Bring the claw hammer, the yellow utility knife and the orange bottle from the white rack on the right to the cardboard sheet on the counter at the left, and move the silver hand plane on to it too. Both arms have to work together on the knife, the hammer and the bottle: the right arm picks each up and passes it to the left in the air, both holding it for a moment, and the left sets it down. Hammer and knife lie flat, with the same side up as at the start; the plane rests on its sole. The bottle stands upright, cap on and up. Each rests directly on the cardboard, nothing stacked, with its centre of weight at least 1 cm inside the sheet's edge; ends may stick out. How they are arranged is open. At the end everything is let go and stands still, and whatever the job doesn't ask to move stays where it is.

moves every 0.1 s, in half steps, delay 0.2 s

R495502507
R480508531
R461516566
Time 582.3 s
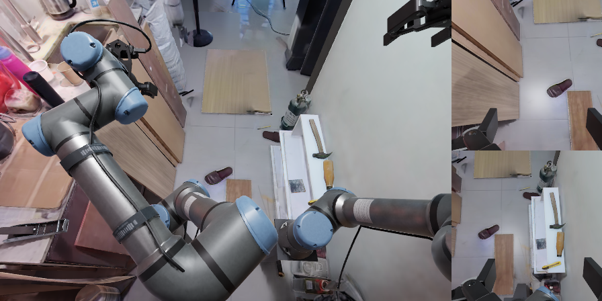C559 R591567355504589545600499495087 L428639388501588548600502495087

R443530603496500497500
R433546634
R430566660494500497500
R435588681496498497500
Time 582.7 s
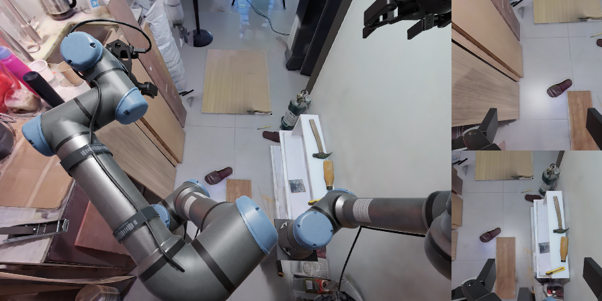C559 R582571371504590544600497495087 L428639388501588548600502495087

R446612695497498495500
R463636701497498495500
R484656701
R506672693494500497500
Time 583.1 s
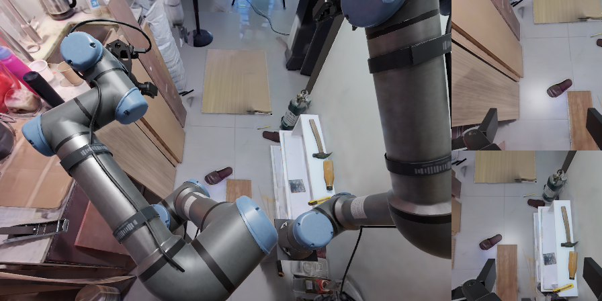C559 R572590406506590543600495496087 L428639388501588548600502495087

R525684676
R541688657494500497500
R552686630
R557676607
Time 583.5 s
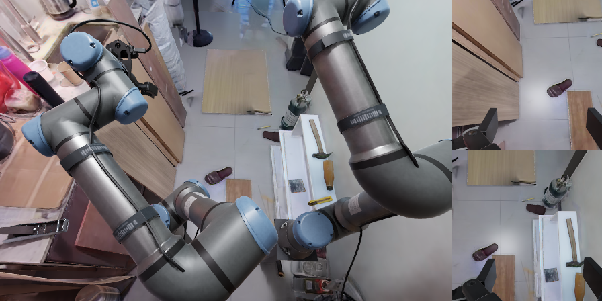C559 R575623439507591540600494496087 L428639388501588548600502495087

R558658580498498500500
R553632561
R543600541
R528562524
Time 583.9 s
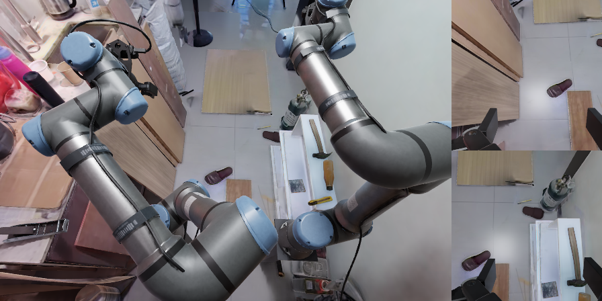C559 R585652456508592539600493497087 L428639388501588548600502495087

R513528509
R504508503
hold
hold
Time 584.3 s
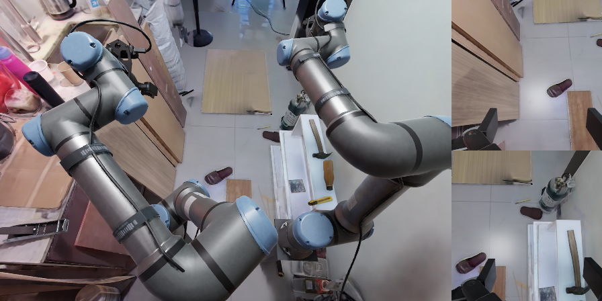C559 R589660458508592539600493497087 L428639388501588548600502495087

hold
R504510503
R514534511
R533570519498500500500
R552610526
R570644526498498498500
R586672519
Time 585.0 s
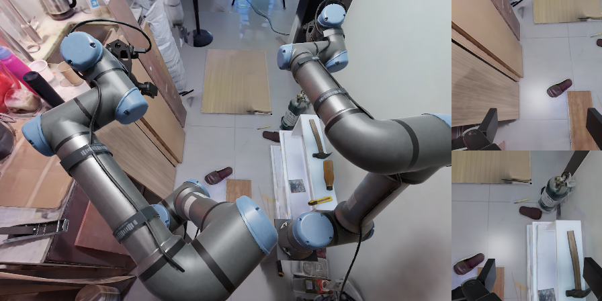C559 R594671462508592538600493497087 L428639388501588548600502495087

R601692505
R611706487498500500500
R615714465
R617714441496498497500
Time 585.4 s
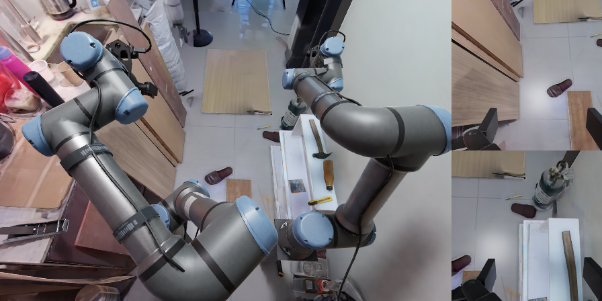C559 R611704463508592538600492498087 L428639388501588548600502495087

R613708420
R606694402
R595678390
R582658381
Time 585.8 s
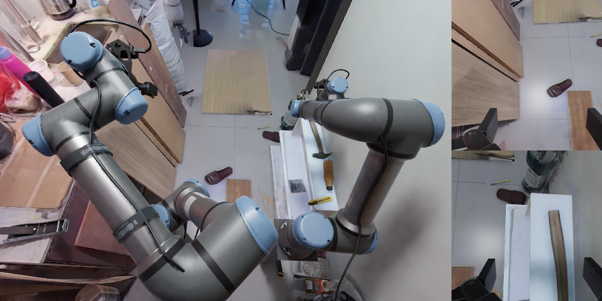C559 R632742450509592537600491499087 L428639388501588548600502495087

R567634383500498498500
R552610390
R539584406
R527560426
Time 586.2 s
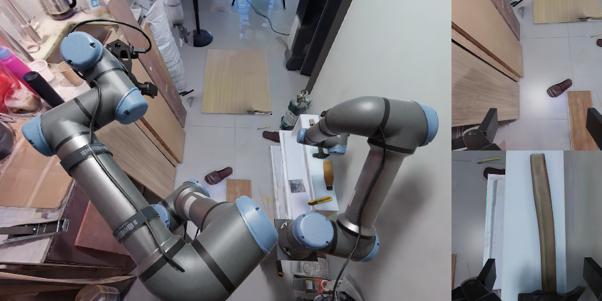C559 R645768429509592538599490500087 L428639388501588548600502495087

R515536454
R506516481
R501504496
hold
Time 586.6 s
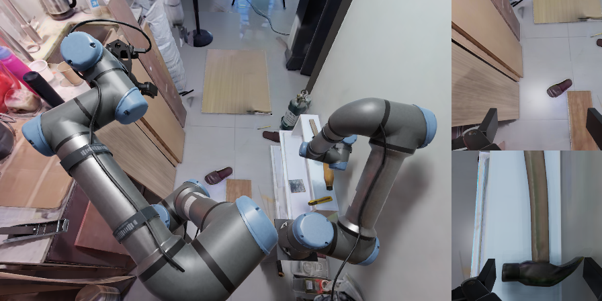C559 R648776420509592538599490500087 L428639388501588548600502495087

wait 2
L490504500500496500500
L462512499500488500500
L422528495500474500500
L378542487500458500500
L344556472500446500500
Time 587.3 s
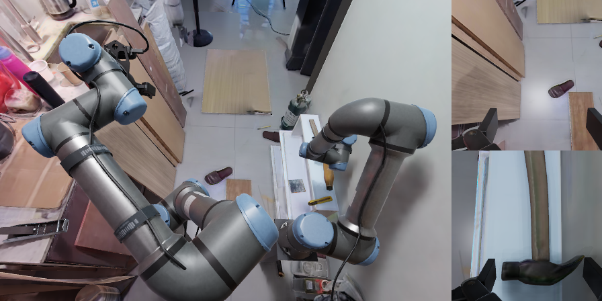C559 R648776419509592537599490500087 L422641388497588548600502502087

L316566448500436500500
L301576421500428500500
L295584391500420498500
L301588362500414498500
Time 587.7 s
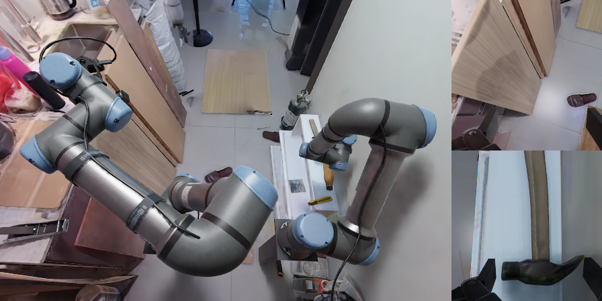C559 R648776419509592537599490500087 L390652380479588543592502540087

L314590334502412500500
L337590310502412502500
L366588295502414502500
L396584290502416500500
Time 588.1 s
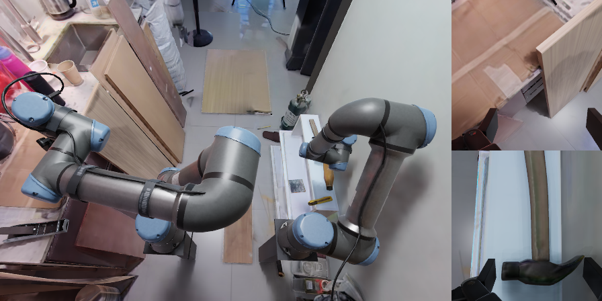C559 R648776419509592537599490500087 L356668351459587527557502582087

L425578296502420502500
L453570310502428502500
L477560333502438502500
L492548360502448502500
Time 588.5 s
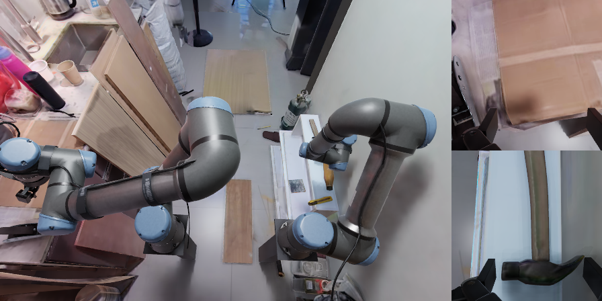C559 R648776419509592537599490500087 L340683314450586504509501600087

L500536396502462502500
L502522437502476502500
L503510474500490500500
L501504496
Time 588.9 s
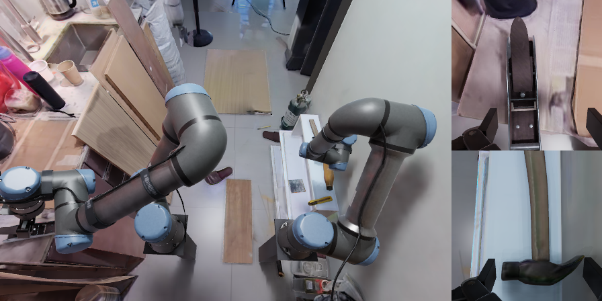C559 R648776419509592537599490500087 L339690293449586491483500598087

hold
hold
hold
hold
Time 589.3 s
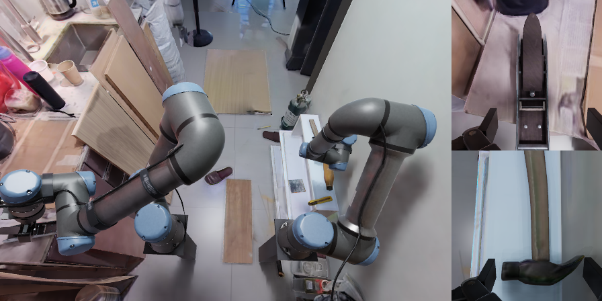C559 R648776419509592537599490500087 L339691292450586490482500598087

R504512503500500498472 L497508495500500500490
R507522505499500494472 L495518493500500500490
R509532508500500492474 L496528491500500500491
R507534507500500492489 L495530493
R507534507499500494500 L495528493
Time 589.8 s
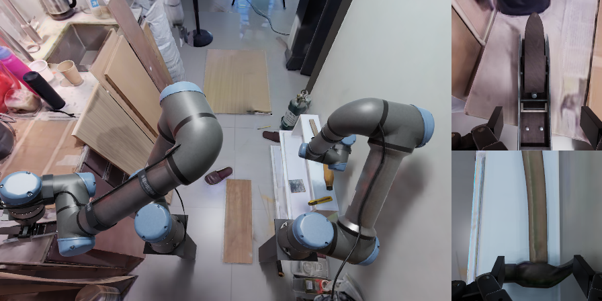C559 R650778420512592537599487500059 L339693291449586490481501598077

R507534507499500494500 L495528493
R505526505 L497520495
R501520504 L496518497
R500514502 L494514499
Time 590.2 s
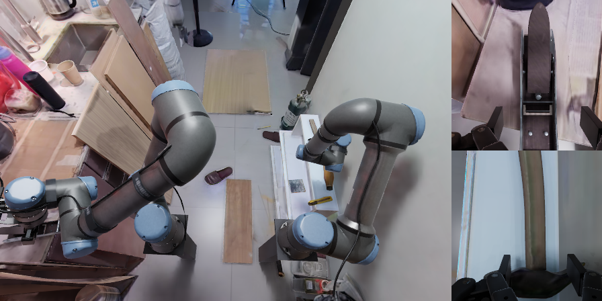C559 R651784422516591538599483500059 L338698290449586490481501598078

R499514504 L492516498
R502514502 L492514498
R501514504 L494516499
R502514502 L494516499
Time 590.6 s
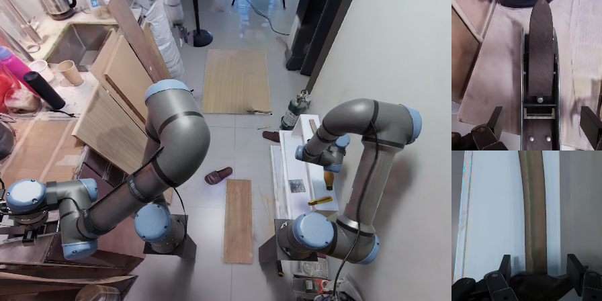C559 R651786423516591538599483500059 L336700290449586490481500598078

R500514502 L494516501
R500514502 L492516500
R500514502 L492516498
R501514504 L492516498
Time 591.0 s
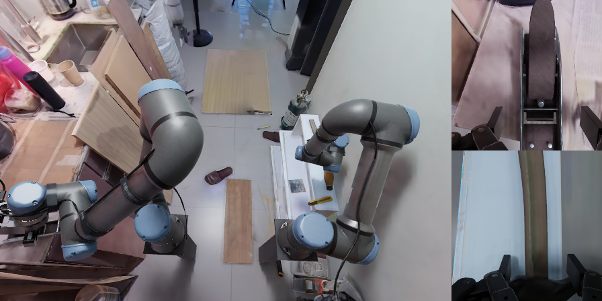C559 R652788423516591537599483500059 L335702289449586490481500598078

R501514504 L494514499
R501516504 L494514499
R502514502500500500485 L496512499502500500485
R500510500500500500485 L498508500502500500485
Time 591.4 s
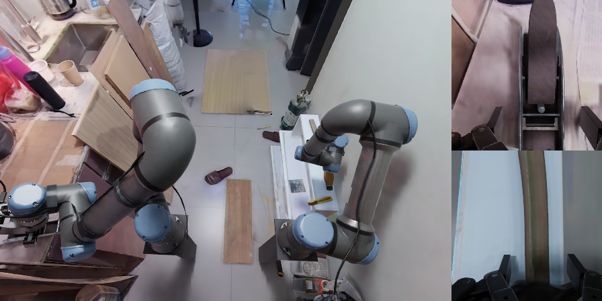C559 R652790424516591538599483500059 L333705289449586490481500598078

R500506498500500500460 L500504502500500500460
R498504498498500500460 L500500500500502500460
R498504498498500500460 L500500500500502500460
R500502498498500500471 L500500500500500500460
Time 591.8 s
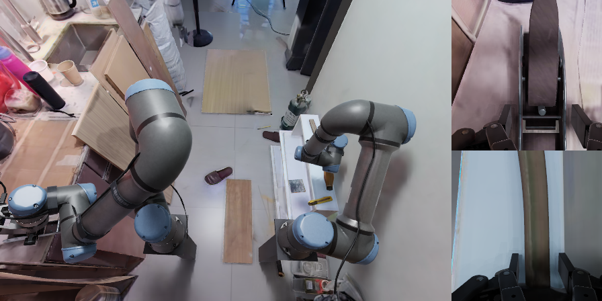C559 R652790425516591538599483500028 L333706289449586490482500598046

R498494500500500500473 L500496502500500500460
R498486502500500500473 L500490502500500500460
R495474503500500500473 L499484504
R495466507 L499480504
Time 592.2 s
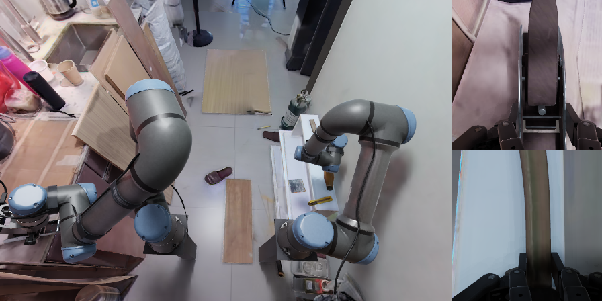C559 R652790424516592537599483500027 L333705289450586491482500598047

R495464507 L499480504
R495466507 L500478502
R497472507 L498482502
R495472507 L498482502
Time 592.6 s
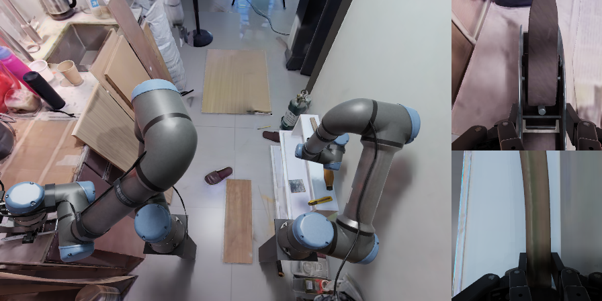C559 R651784425516592537599483500027 L333702290450586491482500598047

R495470507 L497482504
R495464507 L499478504
R497464507 L499478504
R497472506 L500484502
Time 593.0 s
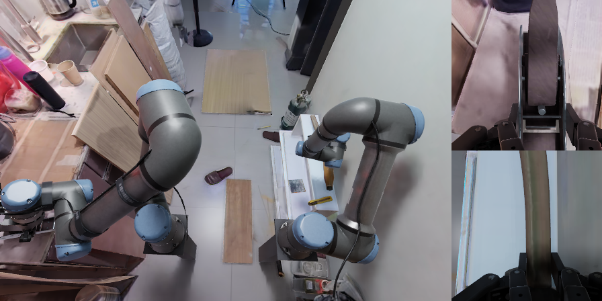C559 R651779426516592537599483500027 L333699291450586491482500598047

R497484504 L498490502
R498494502 L498496500
R498496502
R500496502
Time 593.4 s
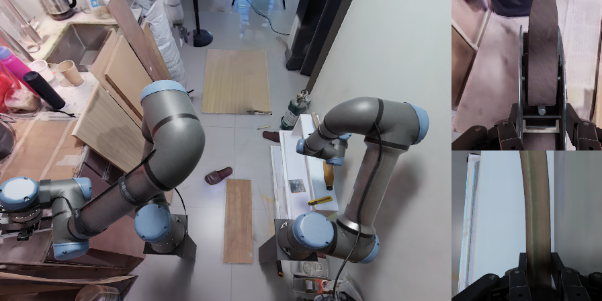C559 R650776426516592537599483500027 L333697291449586491482500598047

hold
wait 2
L485498536500512500490
L459498616500536500490
L442502697500560500490
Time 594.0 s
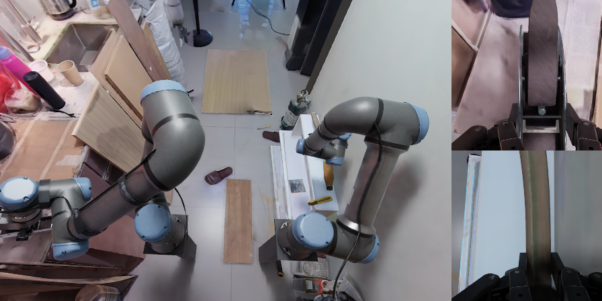C559 R650776427516591537599483500027 L333697292449586491483500599047

L455504691500556500490
L480504606500530500490
L495500527500506500490
L498500498
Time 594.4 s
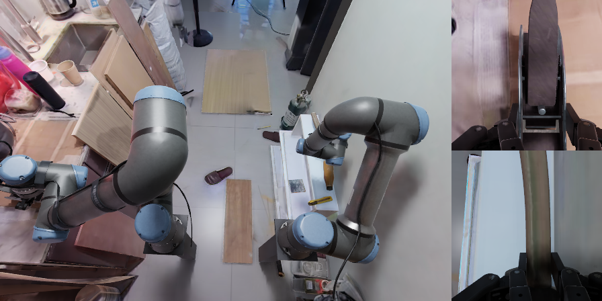C559 R650776427516591537599483500027 L325697322449586507514500599047

hold
hold
hold
L490504500
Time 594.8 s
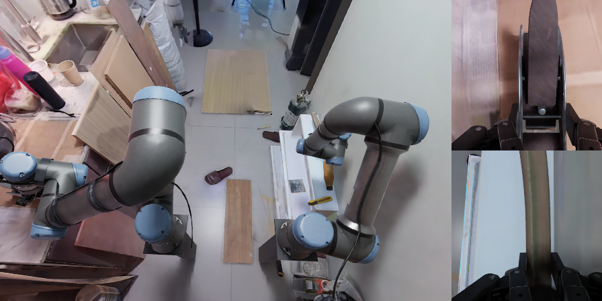C559 R650776427516591537599483500027 L324697322449586507514500599047

L478508500
L469512500
L471510501
L484516501
L494522501
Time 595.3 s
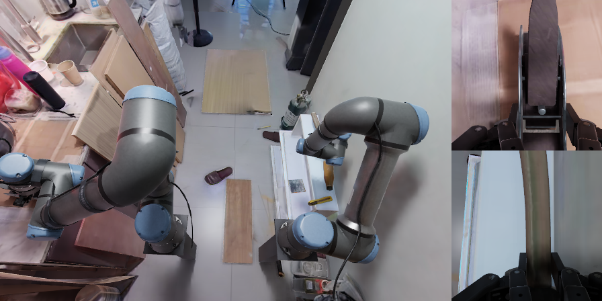C559 R650776427516591537599483500027 L320699322449586507513500599047

L500524500
L502518500
L502512500
L502510500
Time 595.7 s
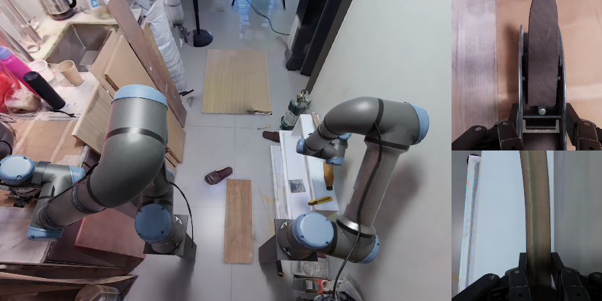C559 R650776427516591537599483500027 L319702322449586507513500599047

L502506500
L502504500
L502502500500502500522
L502502500500502500522
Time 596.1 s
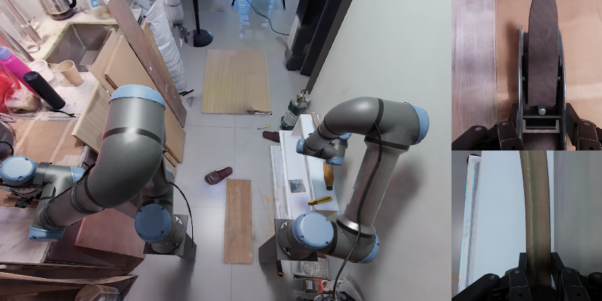C559 R650776427516591537599483500027 L319703322449586507513500599047

L502502500500500500522
L502502500500500500516
hold
hold
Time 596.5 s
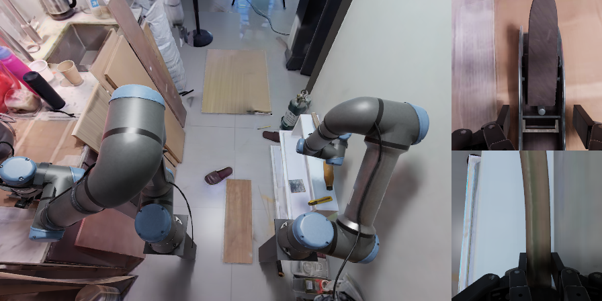C559 R650776427516591537599483500027 L319703322449586507513500599068

hold
hold
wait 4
L504492501500500500510
L508484500500500500510
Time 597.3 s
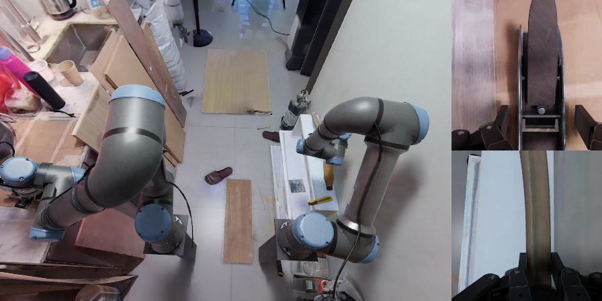C559 R650776427516591537599483500027 L319704322449586507514500599068

L511474498500500500509
L509470498
L506466499
L506466499
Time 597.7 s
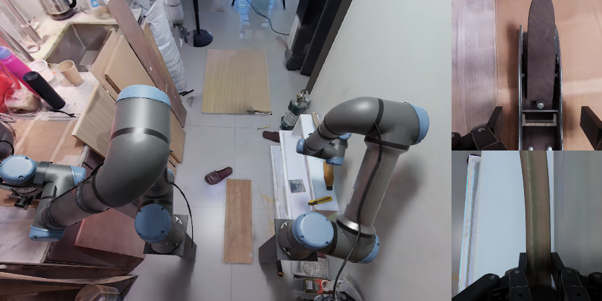C559 R650776427516591537599483500027 L321700322449586507514500599078

L506466499
L509466498
L506472499
L502482498
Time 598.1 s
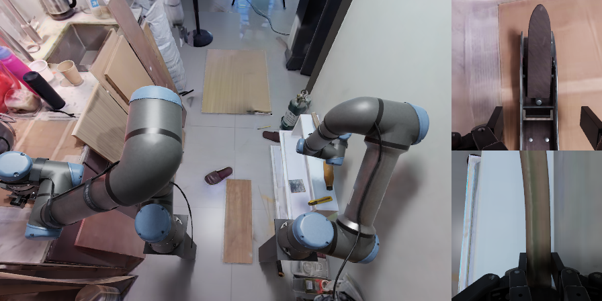C559 R650776427516591537599483500027 L323694321449586507514500599078

L500494500
hold
hold
L500498508500502500500
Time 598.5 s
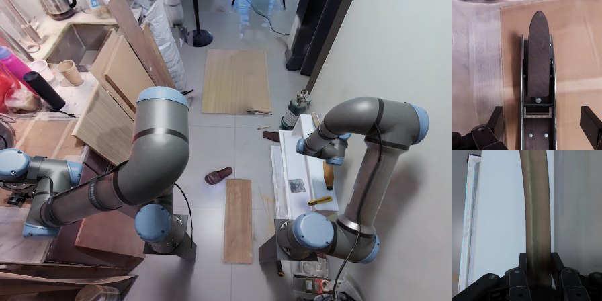C559 R650776427516591537599483500027 L323692321449586507514500599078

L506494530498512498500
L515490562497528495500
L527486595493544493500
L544482622493558493500
L563476647491570492500
L585470661491580492500
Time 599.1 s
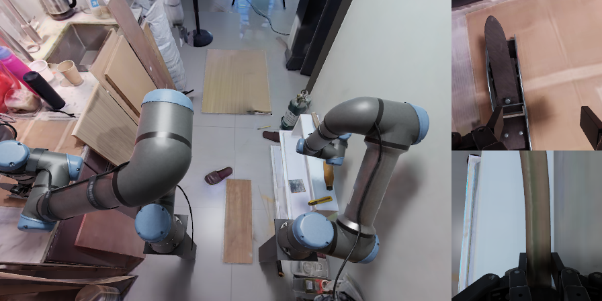C559 R650776427516591537599483500027 L328690336455588516537502593078

L609462674491588492500
L637456677493596493500
L664450674495604493500
L691446661495608493500
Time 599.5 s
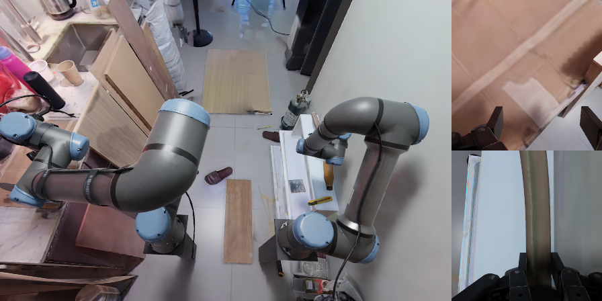C559 R650776427516591537599483500027 L347684367474591531580503560078

L713442643497610493500
L731436622501610494500
L742432596503610494500
L748430568505608495500
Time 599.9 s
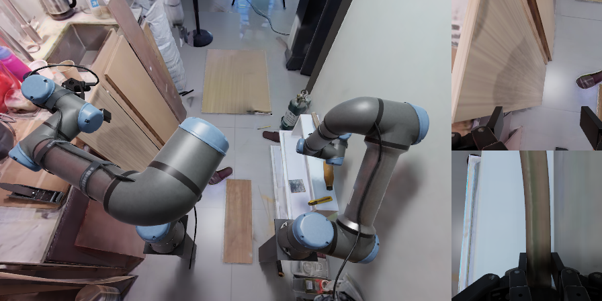C559 R650776427516591537599483500027 L384674394503592538600499494078

L747430540507604493500
L738430513510598492500
L724430490510590492500
L701434472510582492500
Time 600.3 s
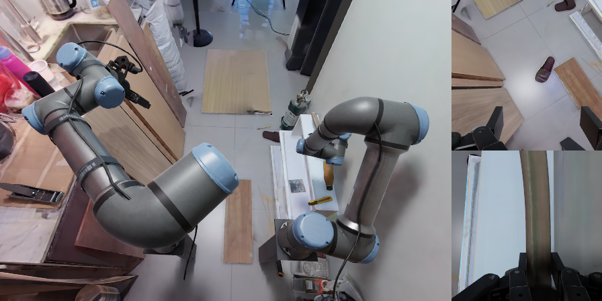C559 R650776427516591537599483500027 L430662404531590530574497433078

L677440461508572491500
L649448455508562491500
L620458458507548493500
L586470466505536493500
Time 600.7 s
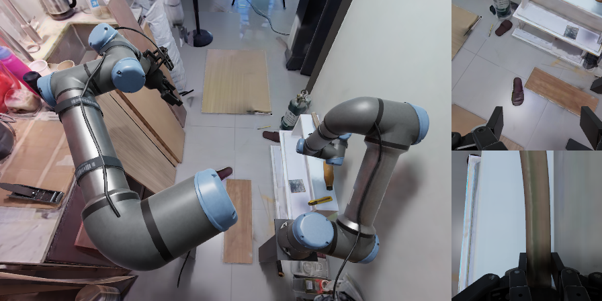C559 R650776427516591537599483500027 L463651397547587516535498406078

L551480477503522496500
L522490490500510498500
L507496497
L500500500
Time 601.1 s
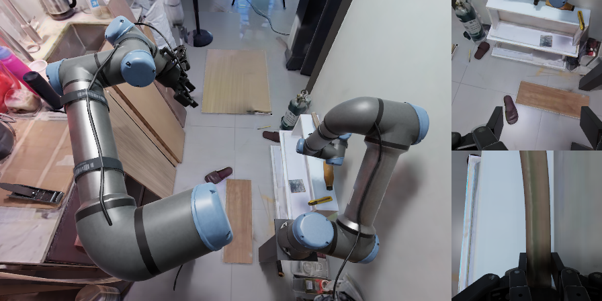C559 R650776427516591537599483500027 L475646392552585509518500402078

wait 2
R483490513500494500490
R436462545502480502490
R363416586505460505490
R285368613508438510490
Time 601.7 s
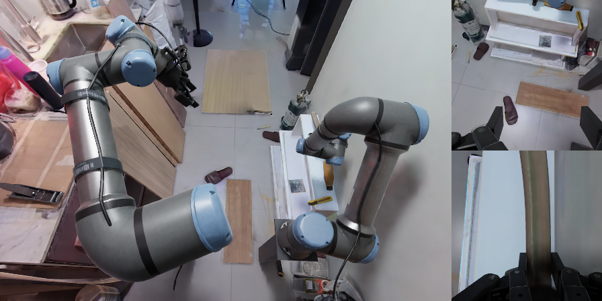C559 R647774429514592538598483504027 L475646392552585509518500402078

R339402577505454507490
R299378571506444509490
R237342553506430509490
R260352549508438510490
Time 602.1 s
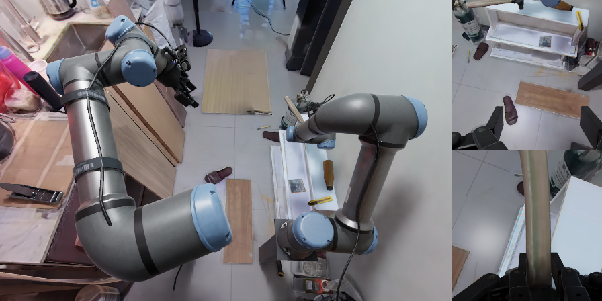C559 R617756444498591542594487533027 L475646392552585509518499402078

R246340508508434510490
R208316464510422512490
R235330467510430512490
R256332424510432512490
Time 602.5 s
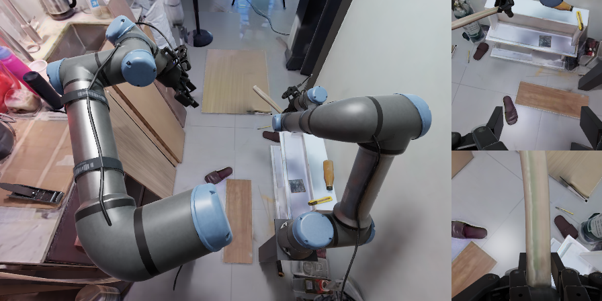C559 R563722449470587540568490573027 L475646392552585509518499402078

R251318377510424514490
R275334387511432514490
R322352368510440514490
R341356345508440514490
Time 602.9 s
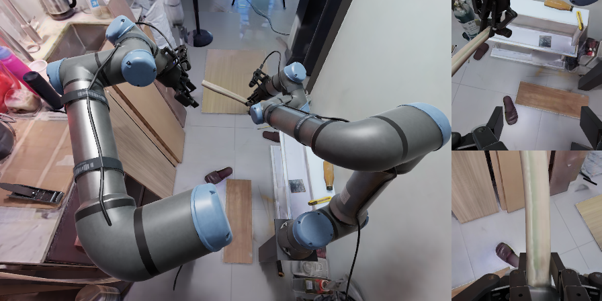C559 R517689430447580526529489595027 L475646392552585509518500402078

R358368361508446514490
R405396380506458511490
R429418393504466509490
R428416388504464509490
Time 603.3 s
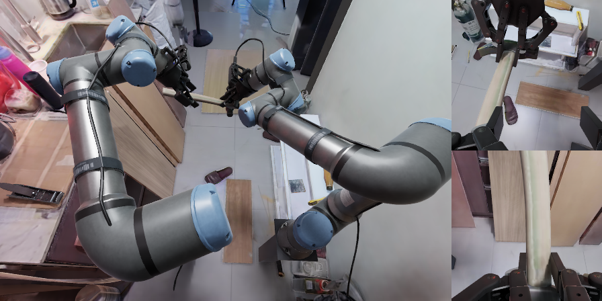C559 R496670409436576512503486599027 L475646392552585509518500402078

R471464452504484503490
R492492488
hold
hold
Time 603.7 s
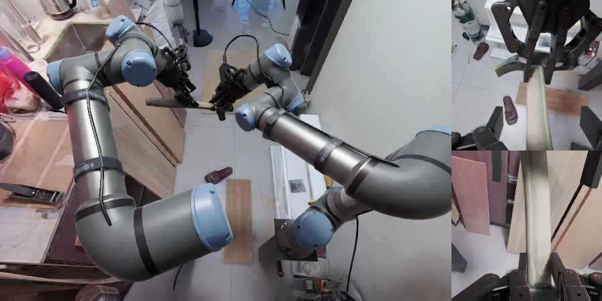C559 R488659395432573504488484598027 L475646392552585509518500402078

hold
hold
L506510501500500500482
L511520504500500500482
L516530503500500500482
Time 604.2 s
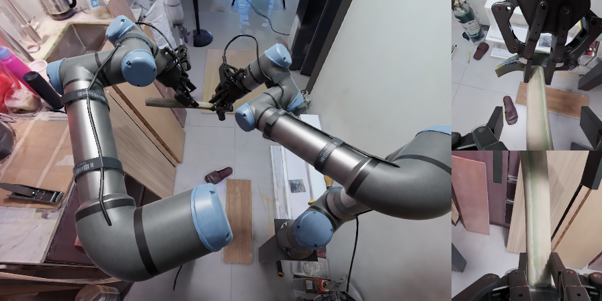C559 R487659395432573504488483598027 L475647393552585510518500402077

L518530503
L518530503
L518528503
L516530503
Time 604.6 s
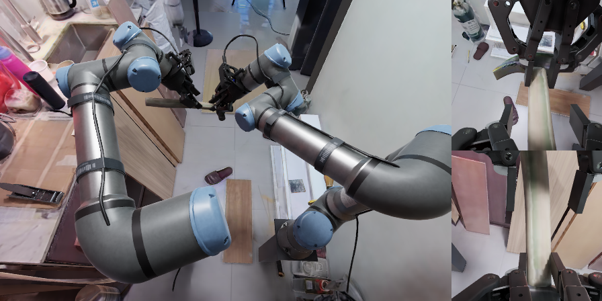C559 R487659395432573504488483598027 L478652393552585510518500402060

L516530501
L512522502
L510516500500500500491
L508514502500500500491
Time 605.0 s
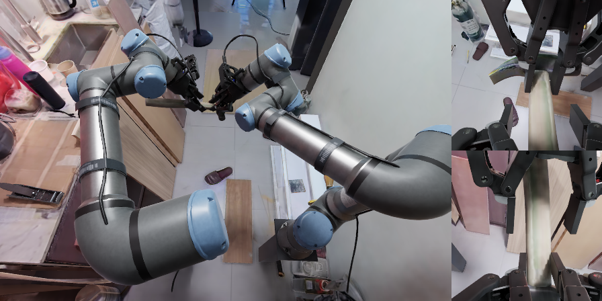C559 R487659395432573504488483598027 L481657394552585510518500402060

L508512500500500500491
L504508499
L502506498500500500460
L500504498500500500460
